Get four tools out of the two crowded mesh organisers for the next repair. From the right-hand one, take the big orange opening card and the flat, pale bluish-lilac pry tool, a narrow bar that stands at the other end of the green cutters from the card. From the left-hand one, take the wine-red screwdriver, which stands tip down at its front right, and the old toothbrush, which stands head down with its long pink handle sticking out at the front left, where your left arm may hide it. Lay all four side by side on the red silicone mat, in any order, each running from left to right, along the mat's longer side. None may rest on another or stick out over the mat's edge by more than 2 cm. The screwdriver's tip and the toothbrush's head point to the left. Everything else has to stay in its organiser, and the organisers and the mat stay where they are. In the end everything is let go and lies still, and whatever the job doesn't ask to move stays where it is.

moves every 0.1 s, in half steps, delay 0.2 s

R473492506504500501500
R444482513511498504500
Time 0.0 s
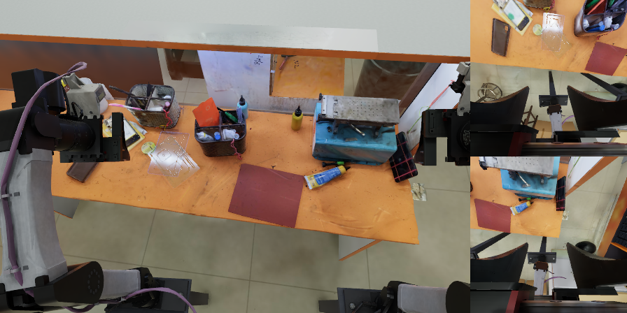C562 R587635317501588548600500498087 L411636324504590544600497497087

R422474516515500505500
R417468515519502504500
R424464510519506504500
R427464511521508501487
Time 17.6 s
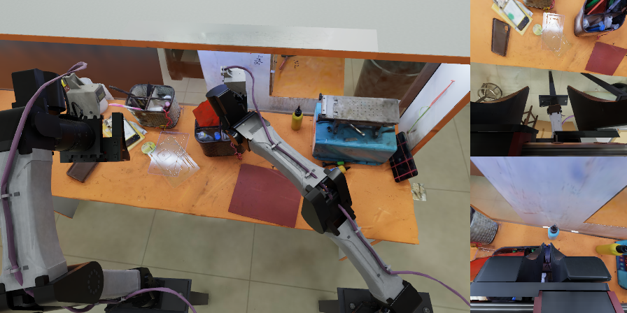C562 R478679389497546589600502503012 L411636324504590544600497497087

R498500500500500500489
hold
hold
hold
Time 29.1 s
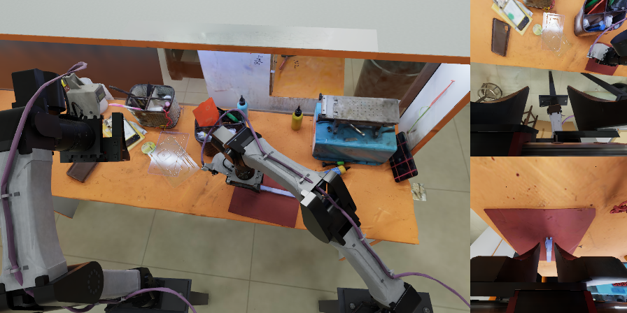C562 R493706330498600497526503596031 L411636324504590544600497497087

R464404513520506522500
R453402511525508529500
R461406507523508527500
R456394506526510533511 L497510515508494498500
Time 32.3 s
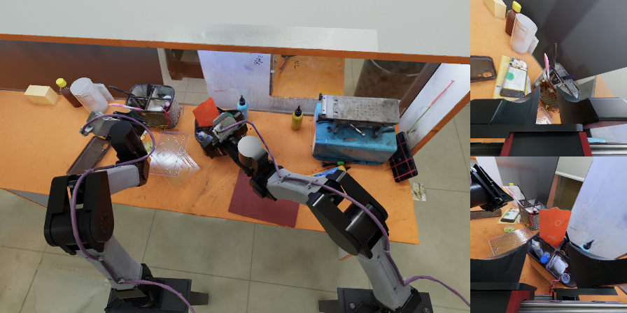C562 R461674366435496575575485564087 L392677381450512586565440547036

R495462530508506515500 L492494520512494497500
R496466528508506515500 L492494520510494498500
R497464521505504513500 L493494516506494499500
R498460517505504511500 L495490512506496499500
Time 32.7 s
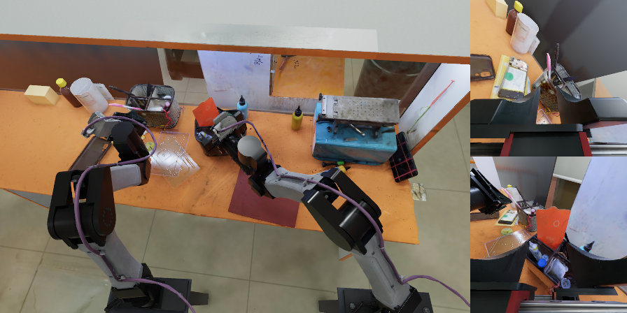C562 R460674369435492576576486563087 L392678383449511585564439546036

R497456515505504511500 L496488511506496499500
R497456513505504511500 L498488511506496499500
R499458513505504511500 L498488511506496499500
R498460511505504511500 L498490509506496499500
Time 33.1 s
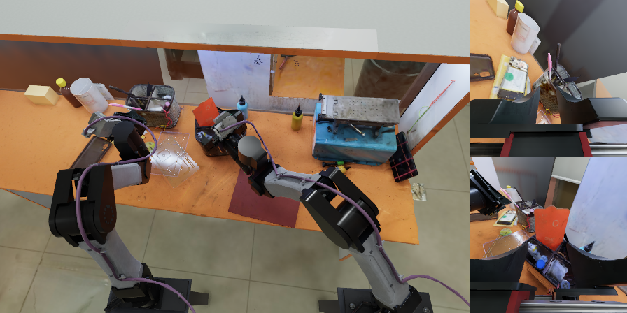C562 R460674370436492576576486563087 L391678383448511585563439547036

R500466510504502509500 L499494506
R501476506501502506500 L501498504
R501486504
R500490502
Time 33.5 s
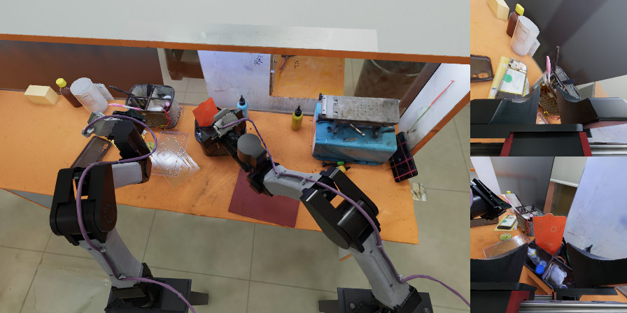C562 R460670371437488577578488562087 L391677384447509584562437547036

R500492500
R500496498
R500496498
R500496498
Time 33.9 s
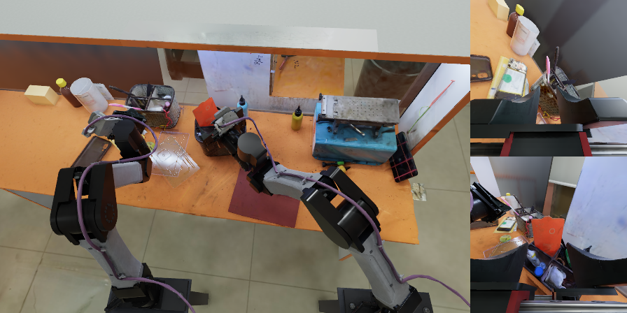C562 R460670371437488577578489562087 L391677384446509584562437547036

hold
R500496498
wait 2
R500496498
R500496498
R500496498
R490490511 L489500515
R484484518 L481500525
R484480520 L481502523
R484494518 L480506519
R486516518 L477508516
R488524517 L475508516
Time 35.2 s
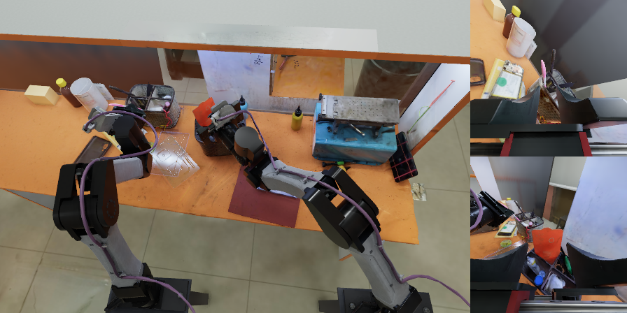C562 R458663374438485577578489561087 L390676388446507584562436545036

R490532517 L478508513
R491536514 L483510508
R491534514 L483510508
R490532517 L484510510
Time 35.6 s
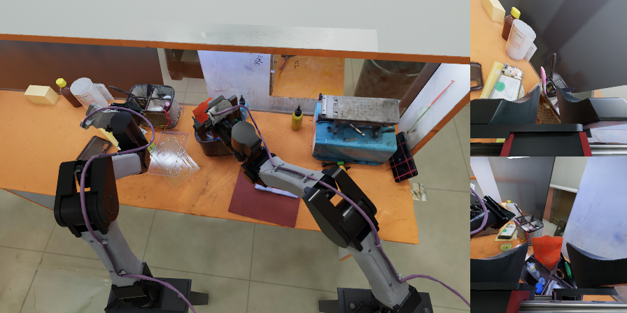C562 R456662375438485577578489561087 L388675391446507584562436545036

R490530517 L482510510
R493532514 L485510506
R496536511 L488510501
R498538509 L490510500
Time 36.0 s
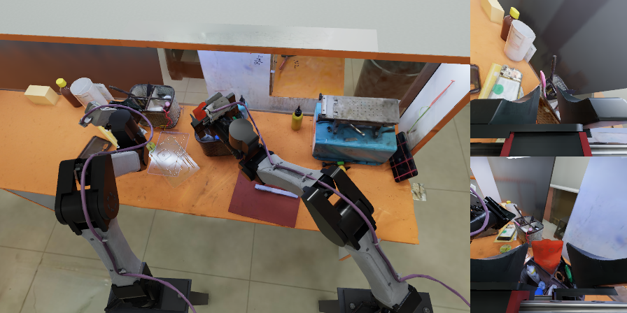C562 R455661377438485577578489561087 L386676393446507584562436545036

R497540507 L489510498
R497540507 L491508498
R497540507 L496506499
R497534505
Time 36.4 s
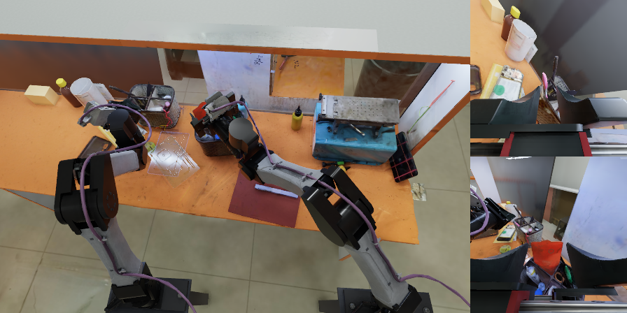C562 R455661377438485577578489561087 L385676393446508584562436546036

R499518502
hold
R498496500
R498496500
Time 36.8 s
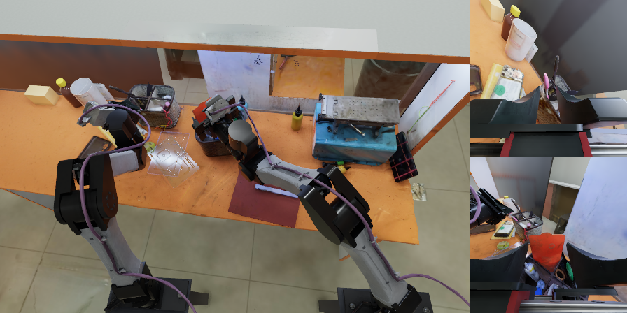C562 R455666378438488577578489561087 L385677393447509584562436546036

hold
hold
hold
hold
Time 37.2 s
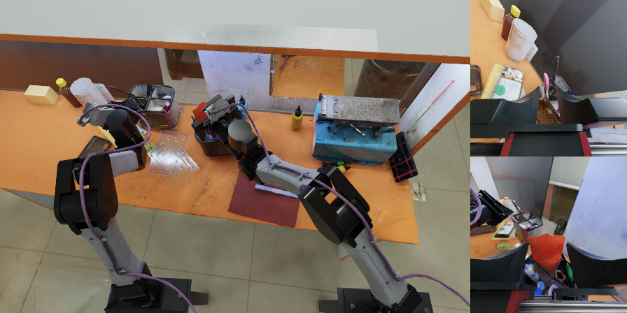C562 R455665378438487577578489561087 L385677393447509584562436546036

R500502500500500500460 L500500500498500500464
R500502500500500500460 L500500500498500500464
R500502500500500500460 L500498500500500502484
R500502500500500500460 L500496500502500501495
R500502500500500500460 L500496500500500502495
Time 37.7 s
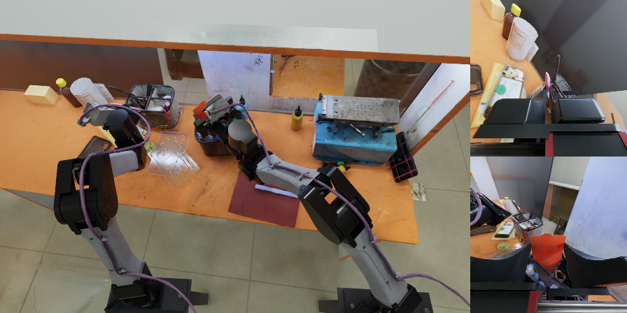C562 R455665378438487577578489561072 L385677393447510584562437546006

L500496500500500502495
R500488498 L500482500
R498476499 L500468500
R498456499 L496446499
R497436497 L495424495
R500412492505500505490 L490394492506500501495
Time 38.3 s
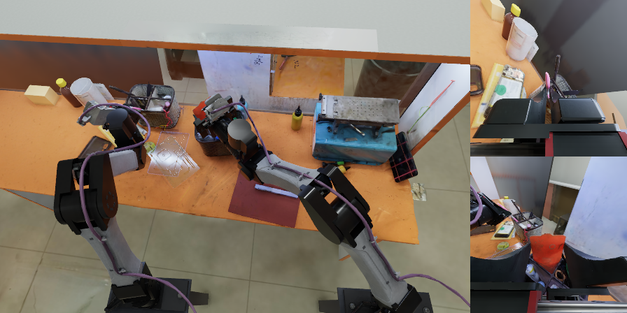C562 R454665378438489577578489561072 L385677393447512584562438548006

R501384487510500508490 L488366495513500501495
R508356480515500513490 L484348493515502501495
R508358480516500515490 L491378496515502501495
R511342475518500516490 L490382492515502501495
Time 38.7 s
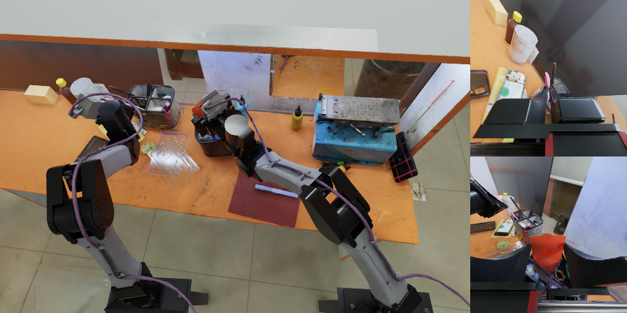C562 R454663379438492578578488562072 L383667392446515583562440550006

R517342467521500518490 L491392490510502500495
R523338460525500521490 L487382489508502500495
R526348455527500520490 L491390490515502501495
R528378454523500517490 L498412492517502502495
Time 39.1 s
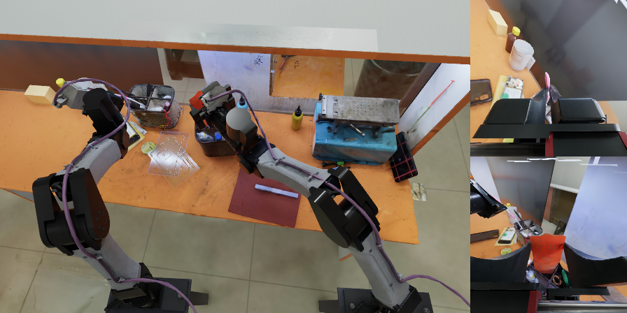C562 R455648377438482577579489561072 L380656392446515583561440551006

R525414457517500512490 L504446493511502502495
R519438460514500509490 L507462494506502501495
R516448463512500507490 L505462495508502500495
R516448463512500505490 L505462495508502500495
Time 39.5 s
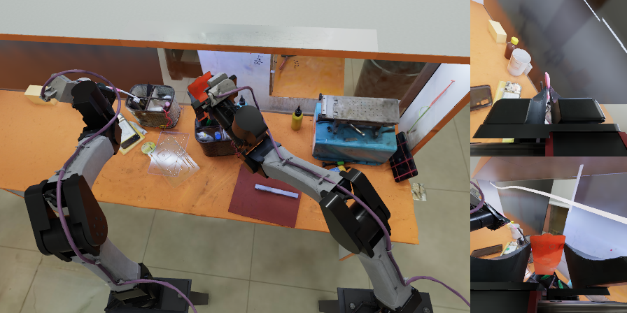C562 R458635374441469574580490560072 L379650392446512583562439549006

R516442461512500505490 L505462495508502500495
R516438461514500507490 L503468495506500501495
R516438461514500507490 L501480498
R514444462512500507490
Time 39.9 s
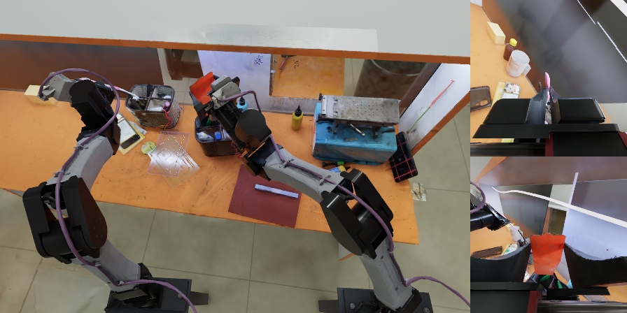C562 R460633373442465573580490559072 L379645391447509584563437546006

R510450465510500506490 L502508500
R508454465507500504490 L502508500
R507456468507500503490 L502506500
R507456470507500503490 L502506500
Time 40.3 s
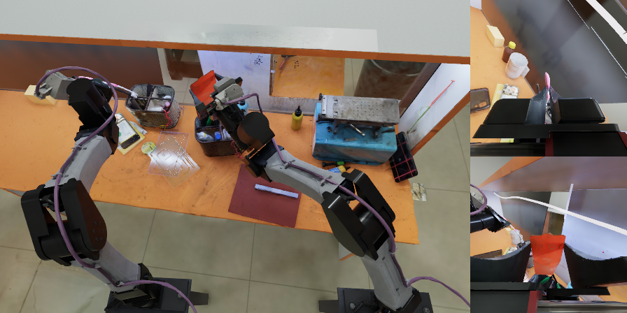C562 R461631372443461572580490559072 L379644391447509584563437546006

R507456470505500503490 L500506500
R507458470505500503490 L500506500
R507458476505500505490 L500506500
R507472486 L500506500
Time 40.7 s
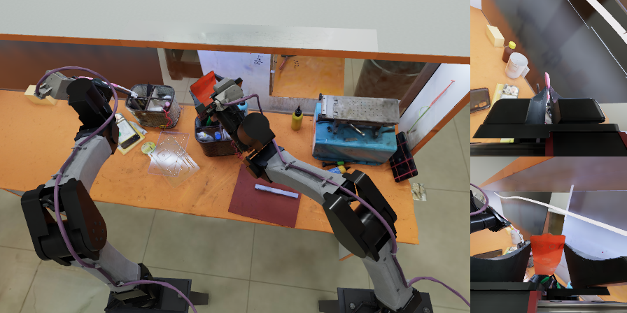C562 R461629370442461572580489559072 L379644391447509584563437546006

R505496497 L500506500
R500512502 L500506500
R499514504 L500506500
R499508502 L500506500
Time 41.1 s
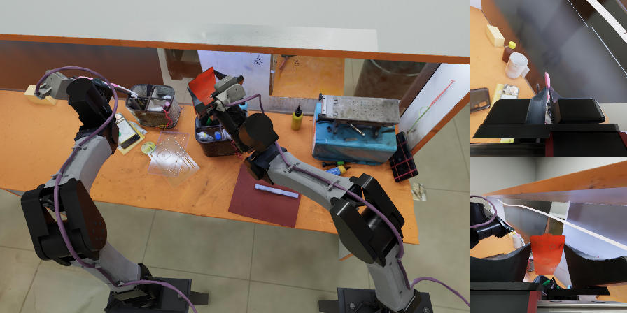C562 R462625368443458571581490558072 L379644391447509584563437546006

R499508502 L500506500
R499508502 L500506500
R499506502 L500506500
R499506502 L500506500
R499506502 L500506500
R498506500 L500506500
R501502477494498493490 L500506500
R502496454489496486490 L500506500
R498490441480494478490 L500506500
R497464435482492477490 L500506500
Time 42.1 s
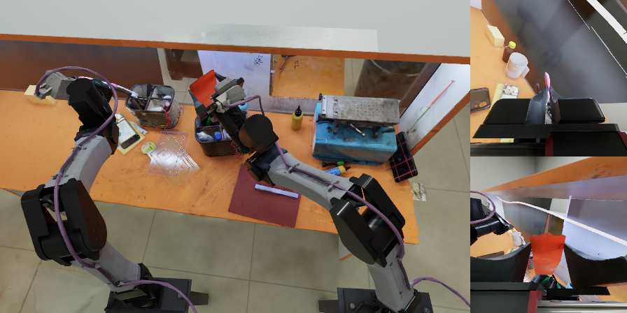C562 R462631366441466573580488559072 L379644391447509584563437546006

R501462442485492479490 L500506500
R504480454484492477490 L500504500
R501506463481490474490 L500504500
R498514466481488472490 L500504500
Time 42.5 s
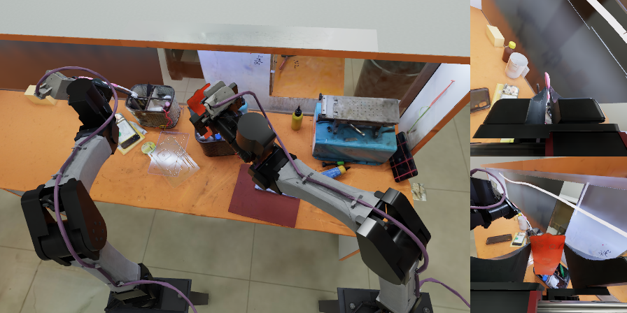C562 R461631357434488574575484564072 L379644391447509584563437546006

R498506464483486473490 L500506500
R495490462486482477490 L500504500
R497482462489480478490 L500504500
R497484462489478478490
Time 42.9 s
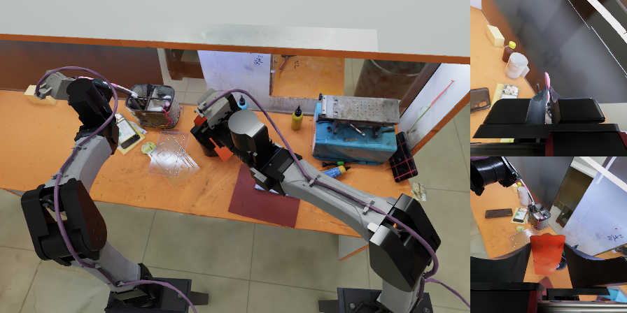C562 R463646352432519571568480571072 L380644391447509584563437546006

R498496464487476478490
R498504466484476477490
R498514466484476477490
R497526468482476475490
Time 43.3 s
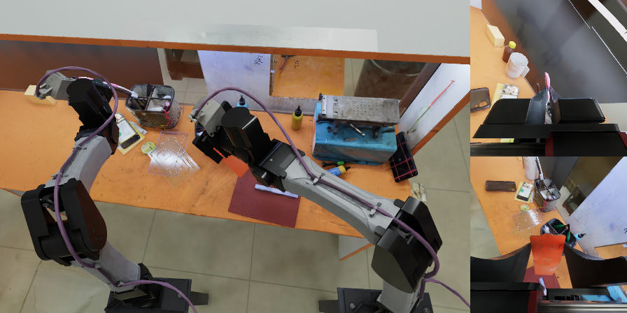C562 R466654346433543560557479579072 L380645391447509584563437546006

R499544467479478472490
R499558467477478471490
R500566463475478471490
R501564459475476471490
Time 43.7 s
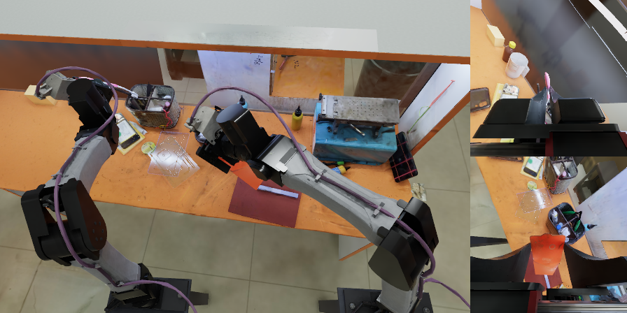C562 R469662339438563547546481587072 L380645391447509584563437546006

R491536471484482483490
R491532471486482485490
R500540463483482479490
R497534470484484483490
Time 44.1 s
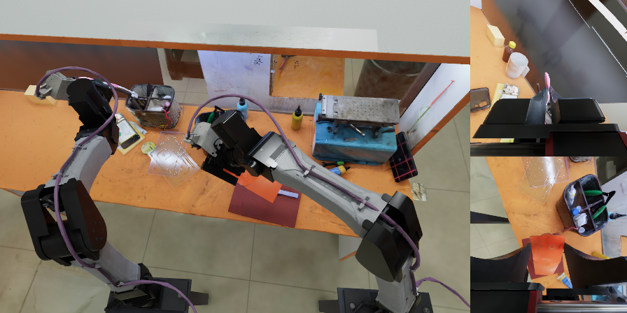C562 R473672333447578534537485592072 L380645391447509584563437546006

R499544469483484481490
R506550466481484480490
R503540469484484483490
R501550469482484484490
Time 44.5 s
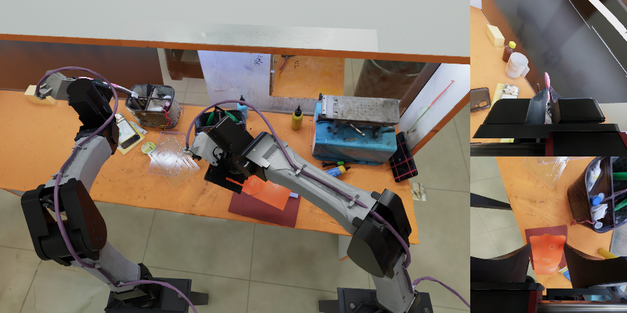C562 R477680327458588522530490595072 L380645391447509584563437546006

R503556469481484482490
R503554470482486484490
R500562475485486487490
R497562478488488491490
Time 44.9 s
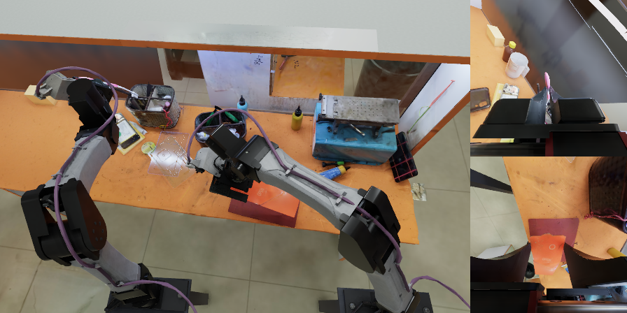C562 R481689322469594511523496597072 L380645391447509584563437546006

R499562480488490491490
R499568480488492493490
R498568484489494496490
R499560486491496496490
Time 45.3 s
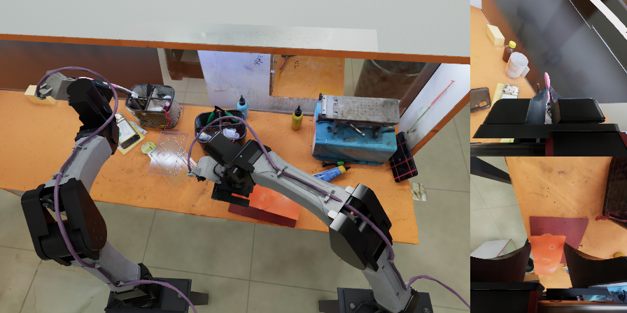C562 R481695321472596508519498598072 L379645391447509584563437546006

R499550486491496498490
R497546486491496498490
R497544486491496498490
R497542486491498498490
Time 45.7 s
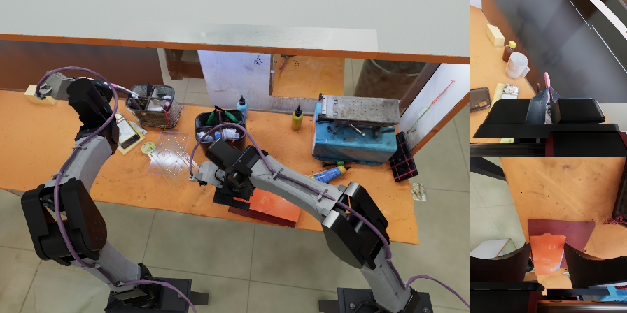C562 R481701321473596507519498598072 L379645391447509584563437546006

R497544486491498498490
R497542486491498498490
R497540486491498498490
R498534484491498498490
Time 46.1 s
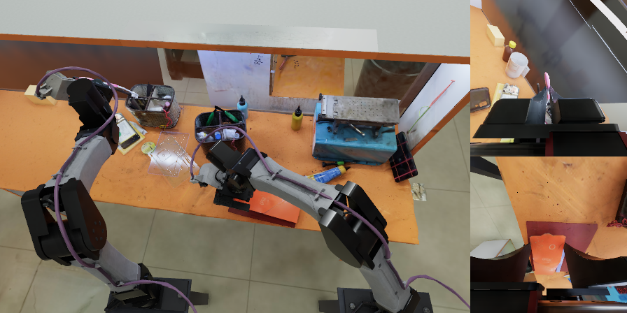C562 R481703321473596508519498598072 L379645391447509584563437546006

R498530484491498498490
R499526486491498498490
R497524486491498498490
R497524486491498498490
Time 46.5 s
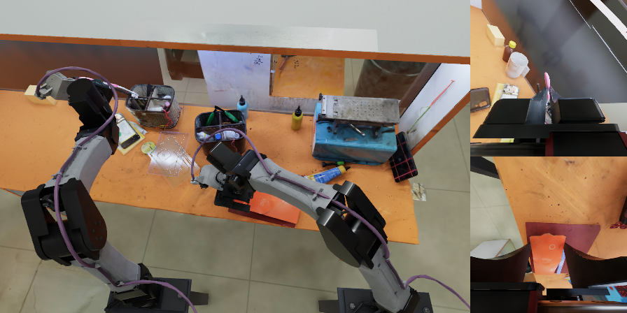C562 R481705320473596507519498598072 L379645391447509584563437546006

R497520488492498500490
R496510491494498499490
R497504495
R497504497
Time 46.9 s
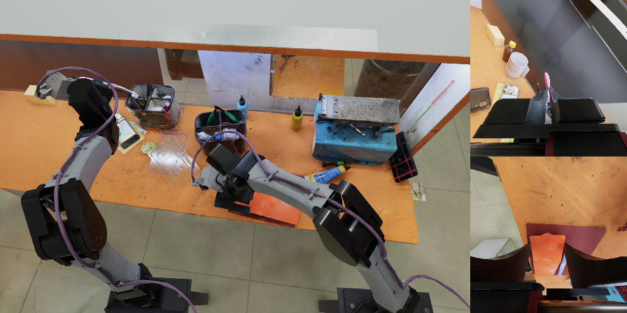C562 R481707320474596505518500598073 L379645391447509584563437546006

R496498499
R496492501
R497492503
R495492503
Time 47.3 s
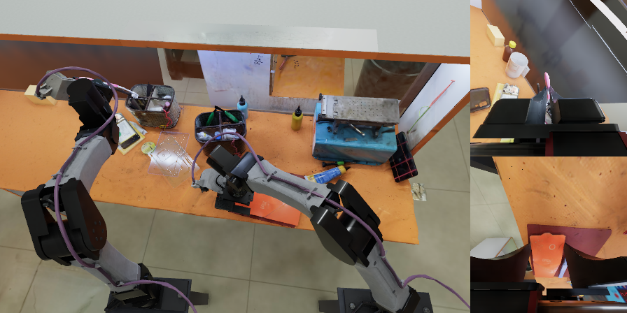C562 R481709319474597503517502598072 L379645391447509584563437546006

R495492503
R497492505
R497494505
R499496504
R501498504
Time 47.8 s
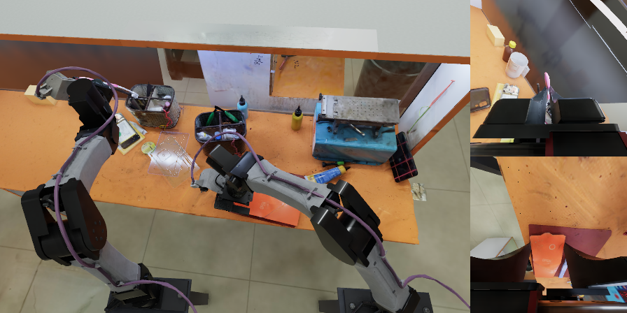C562 R481708318474596502517502598072 L379645391447509584563437546006

hold
hold
R503500503502500500514
R503500503502500500513
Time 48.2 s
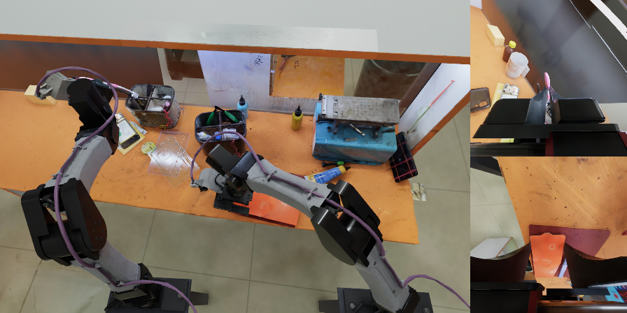C562 R480708319473596502517502599072 L379645391447509584563437546006

R502500501502500500511
hold
hold
hold
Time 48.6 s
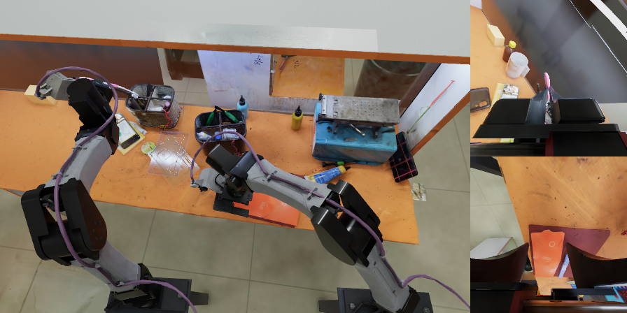C562 R480708319474596503517502598085 L379645391447509584563437546006

R502490501 L515488478499504502495
R502480500 L530474454499506504495
R500480500 L526466455501506504495
R499468502 L545436455505512511495
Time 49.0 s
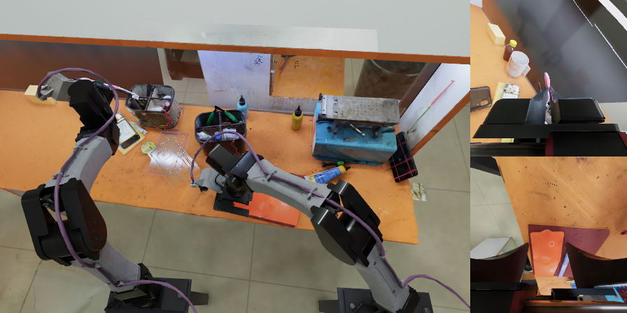C562 R481708319474597503517502598085 L380649388447513584562439549006

R495456505 L563434452502518518495
R493448506 L574448448495522522495
R497434507503502505500 L581456450492526527495
R504420507506506507500 L584464454488528529495
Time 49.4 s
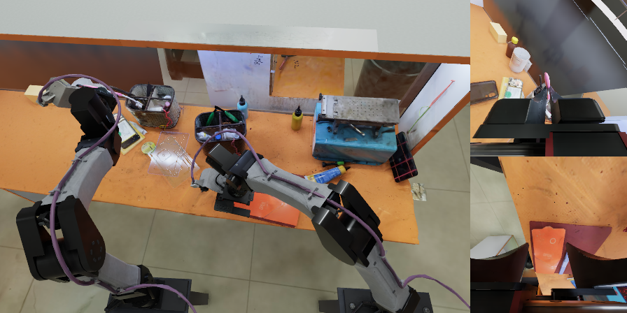C562 R482706318476597501517503598085 L388644381451512586567442546006

R504418509506506509500 L576472464488528527495
R521406511509512510500 L573480469488528527495
R538400514509518510500 L571484471488528527495
R550402511508522508500 L572488473488526527495
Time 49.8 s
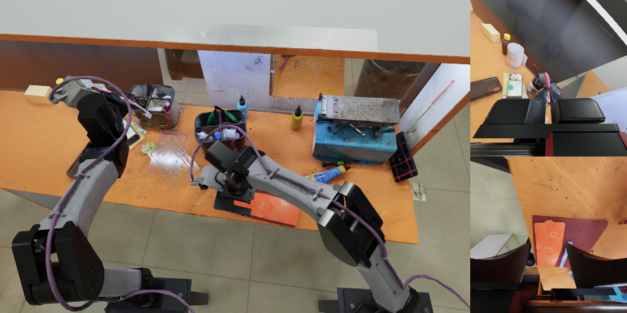C562 R483699317477597501518503598085 L399643375460514591579454541006

R567414507506528507495 L570486475488526527495
R580430500500532502495 L566488476488526527495
R587438494498532500500 L564490477488526527495
R563454497500524500500 L547484483494520520495
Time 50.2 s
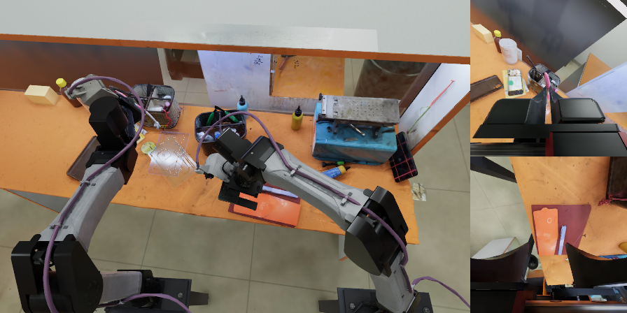C562 R490686318473596507528500596080 L410646372470520593588467535006

R563452496500526502495 L548484485494520520495
R570452492500528502495 L552488484490522521495
R584444491500532500500 L561490481489524523495
R563452496500526502500 L544476488496520517495
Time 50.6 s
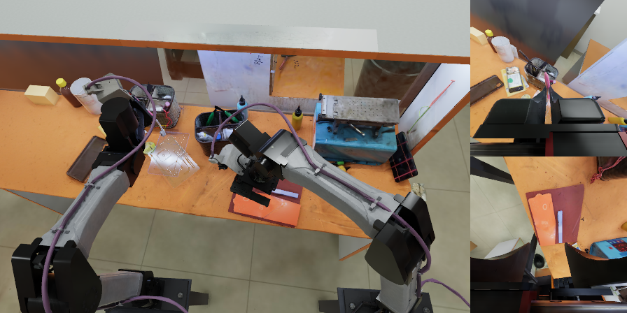C562 R499679317474596510539501592075 L418649370477526594593479529006

R561452496502526501495 L545470489498520519495
R570454490500528502495 L549470491496520519495
R584446489500532500500 L562470492495524522495
R565454495502526501500 L545458498502518516495
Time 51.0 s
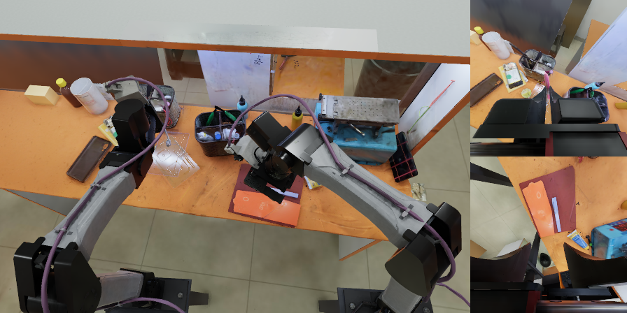C562 R508672317475596514550500587071 L425654368483534593597490521006

R561454496503526503495 L544458502502518516495
R568456492500526502495 L548466501498520517495
R580446489500530502500 L560474500494522520495
R560454492503524503500 L544472504499516515495
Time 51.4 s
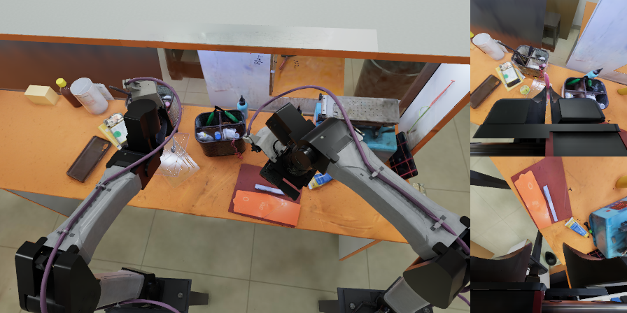C562 R518665316477596517561500580066 L433655366490538592599499512006

R558452493505524505495 L544474504498516517495
R564450493505524505495 L546474502496518519495
R578440492505528505500 L558476501492520520495
R556450495507522504500 L542472504497516515495
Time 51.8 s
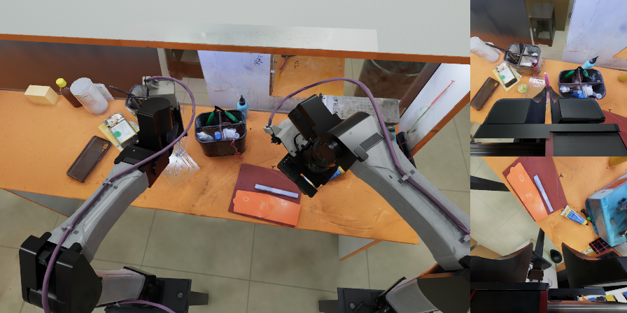C562 R528659315479596520569500572062 L441657364495545589600508502006

R554448495510522506500 L542472504499516515495
R562446492510526506500 L548474501498516517495
R578438490512530505500 L562478500494520520495
R556444493512522507500 L544474504499516515495
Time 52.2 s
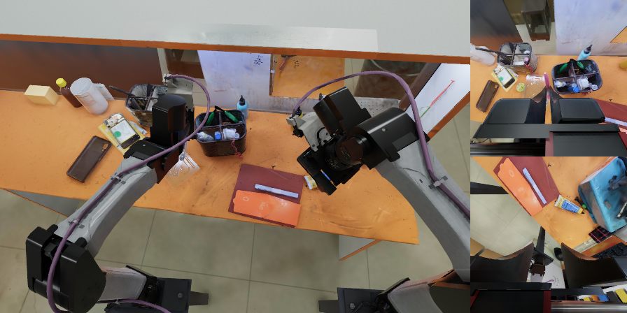C562 R538653314482596523577500563062 L448660363499551586598516492006

R557448491512524507500 L542472504499516515495
R565452489510526506500 L548472501495518515495
R579448486512532505500 L566474499494522518495
R583444487514534507500 L573478497492524518495
